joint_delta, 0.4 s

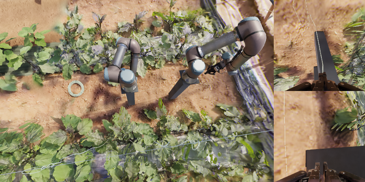R joints -109 15 116 -190 -111 -103, -120 -302 306, 57 17 -81, 82 -5 57, 9. L joints 177 -46 125 -128 -100 181, -77 572 638, 13 -67 -73, 99 6 13, 1. Camera 475 -292 2102, -30 4 -95, 14 99 0

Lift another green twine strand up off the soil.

R500500500500500500499 L496525500462502492499
